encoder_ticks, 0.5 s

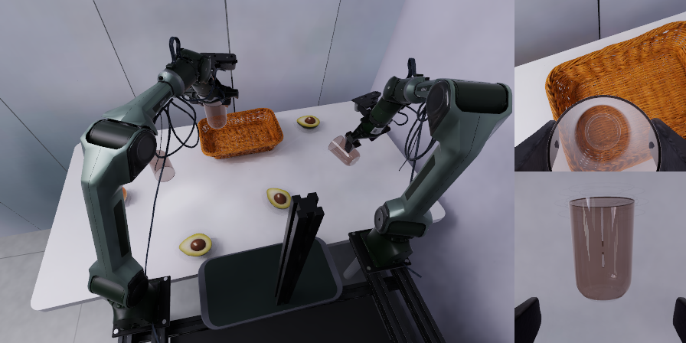R joints -19 95 -56 9 46 -43, 313 -385 113, 18 6 -98, 31 -95 0, 96. L joints -29 117 -109 11 54 -18, 478 53 223, 50 -17 -85, -30 -95 1, 68. Camera -202 70 727, 60 -13 -79, -22 -98 0
1837,3132,1414,2154,2566,1562,96,1713,3384,807,2168,2664,1847,68

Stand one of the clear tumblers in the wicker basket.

1852,3213,1441,2173,2456,1543,94,1718,3466,911,2208,2487,1794,62
